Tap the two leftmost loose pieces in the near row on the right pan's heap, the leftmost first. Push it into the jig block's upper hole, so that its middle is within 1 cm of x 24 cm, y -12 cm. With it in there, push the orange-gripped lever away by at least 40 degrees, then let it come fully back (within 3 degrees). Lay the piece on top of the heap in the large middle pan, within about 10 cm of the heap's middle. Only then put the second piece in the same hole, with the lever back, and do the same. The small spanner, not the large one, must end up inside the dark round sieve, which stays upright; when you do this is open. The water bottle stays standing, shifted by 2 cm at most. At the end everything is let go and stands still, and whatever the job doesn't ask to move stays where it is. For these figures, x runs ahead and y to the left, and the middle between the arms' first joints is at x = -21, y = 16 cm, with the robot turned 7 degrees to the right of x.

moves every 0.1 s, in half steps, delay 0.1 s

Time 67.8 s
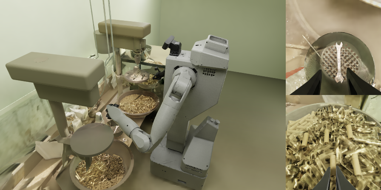C534 R526742698420554527532500595009e665715632 L435768557499589546597513478038e508727451

R500500498500500500495
R500500500500500500495
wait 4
R504478499
R507454497
R502422478493500505493
R498410455486498508493
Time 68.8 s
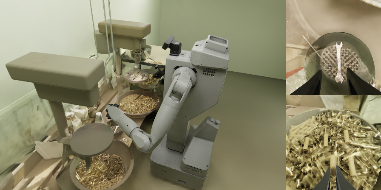C534 R526734697420554526533502595008e665716631 L435768557499589546597513478038e508727451

R490404439484496511493
R489406437482496511493
R485404434480496513493
R483400436481496515493e485512503
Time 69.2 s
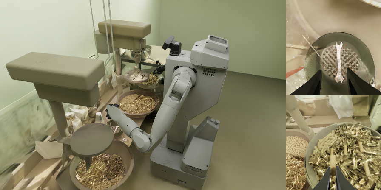C534 R525718686417552518530515594008e664718629 L435768557499589546597513478038e508727451

R480404429483496515493e486508510
R479416423486494510493
R474422414486494510493
R469422413487496514493e479510515
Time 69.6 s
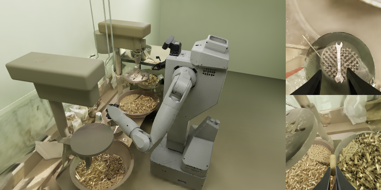C534 R521700671412547510526530592008e660721629 L435768557499589546597513478038e508727451

R472444418492496511493e491498517
R474460428496496510493
R477464437496498510493
R485474459497500506493e511476532
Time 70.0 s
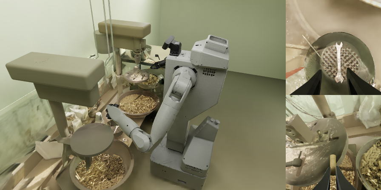C534 R516690656409542505522537590008e657722631 L435768557499589546597513478038e508727451

R485474457497500506493e520460548
R481482444500498502493e515458555
R476478429499496506493
R484478453499496506493
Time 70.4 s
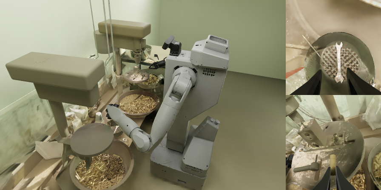C534 R512686646408538505521540589008e657719638 L435768557499589546597513478038e508727451

R483478458499498506493e495470550
R478478451497500506493e489466563
R475478433499496506493e472476564
R484476451501496506493
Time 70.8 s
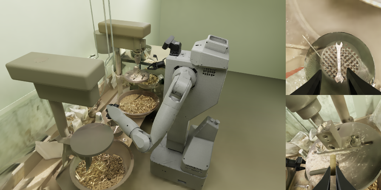C534 R509682636406535503519543588008e654716644 L435768557499589546597513478038e508727451

R476488488
R467502502
R466504508500500502493
R476498508
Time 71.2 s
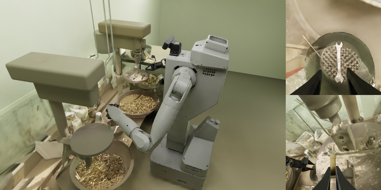C534 R504681631406533502517544588008e648716650 L435768557499589546597513478038e508727451

R482502509
R486504508
R486502510
R486504508
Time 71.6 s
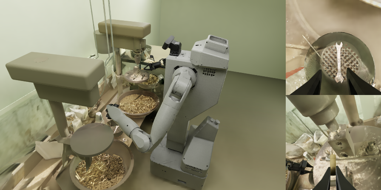C534 R500682633405532502517544588008e644717653 L435768557499589546597513478038e508727451

R486502508
R488504510
R491502506
R495500503
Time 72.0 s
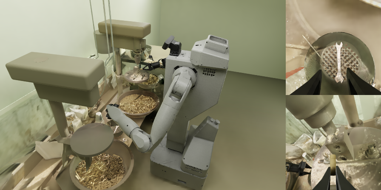C534 R498683634405532502517544588008e643717654 L435768557499589546597513478038e508727451

hold
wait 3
R497498506
R494496511498502498493
R492498509
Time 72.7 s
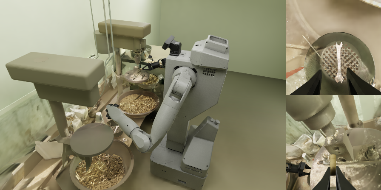C534 R497683635405532502517545588008e642717654 L435768557499589546597513478038e508727451

R493498505
R491504503
R491508506
R491504506
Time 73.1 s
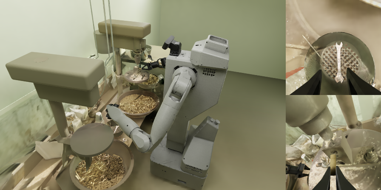C534 R496683636406533503518545588008e640717656 L435768557499589546597513478038e508727451

R491500505
R491500503
R491500505
R495504503
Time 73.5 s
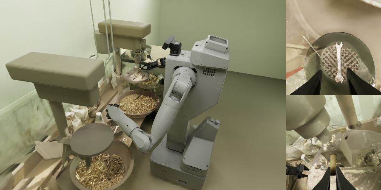C534 R494683637406533503518545588008e639717657 L435768557499589546597513478038e508727451

R497504504
R499508504
R499508504
R495506503
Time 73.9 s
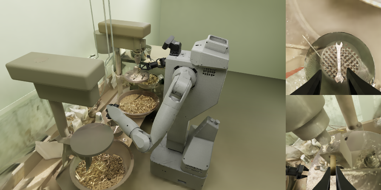C534 R494683637405533502518545588008e638717657 L435768557499589546597513478038e508727451

R493504503
R495502503
R497502504
hold
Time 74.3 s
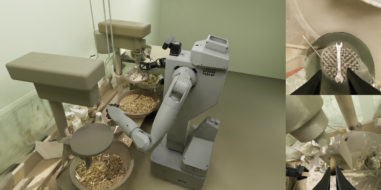C534 R493683637405532503518545587009e637717657 L435768557499589546597513478038e508727451

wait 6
R498500502499502494493
R496498501498500489493
R492494501497500483493
R490492500495500483493
